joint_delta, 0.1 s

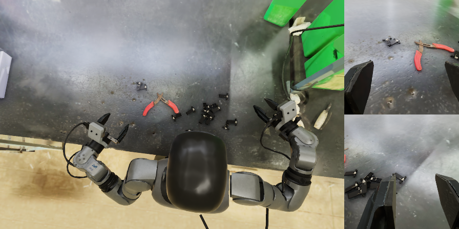R joints 4 -54 -39 -25 49 47 48, 276 -222 161, 72 59 -35, 63 -78 -2, 42. L joints 17 19 74 -40 -21 48 -81, 159 279 117, 89 -37 -28, -36 -93 8, 80. Camera 34 57 813, 24 4 -97, 13 -99 0

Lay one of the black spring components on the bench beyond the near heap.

R419475646561442451526499
